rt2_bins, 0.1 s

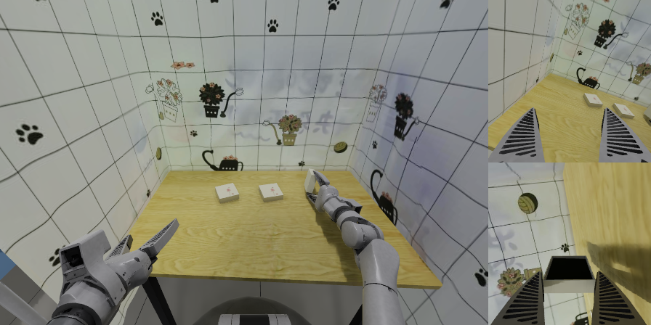R 561 -267 73, 97 8 -21, -22 18 -96, 95. L 218 265 184, 94 2 -34, 13 -94 31, 118. Base. Camera -122 26 596, 86 0 -52, 0 -100 -1

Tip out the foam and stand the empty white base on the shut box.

0 128 128 128 144 130 125 60 128 128 128 128 128 128 3 128 128 128
